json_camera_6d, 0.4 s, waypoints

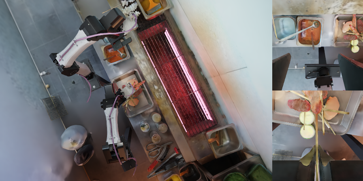R -94 56 1155, 37 -15 92, 63 77 -13, 4. L -93 -270 927, 40 -15 90, 42 91 -3, 87. Camera 1364, 0 -5 -100
{"right": {"position": [-0.094, 0.056, 1.155], "rotation": [0.685, -0.620, -0.383, 0.626, 0.769, -0.127], "gripper": 0.004}, "left": {"position": [-0.093, -0.270, 0.927], "rotation": [0.815, -0.389, -0.429, 0.416, 0.909, -0.035], "gripper": 0.087}}

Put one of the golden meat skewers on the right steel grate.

{"right": {"position": [0.019, 0.124, 1.069], "rotation": [0.654, -0.405, -0.638, 0.492, 0.869, -0.047], "gripper": 0.000}, "left": {"position": [-0.092, -0.270, 0.927], "rotation": [0.815, -0.389, -0.430, 0.416, 0.909, -0.035], "gripper": 0.087}}
